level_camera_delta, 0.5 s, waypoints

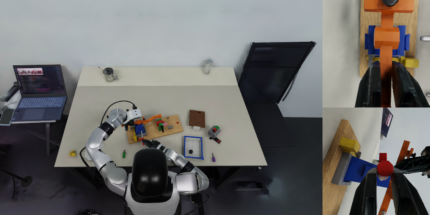R -72 966 444, -82 19 53, -26 -96 -6, 14. L -136 938 542, 37 90 21, 26 12 -96, 12. Camera 1068, 2 82 57, 100 -2 0

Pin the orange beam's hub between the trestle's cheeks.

R500500500500500500486 L500508499492500497488
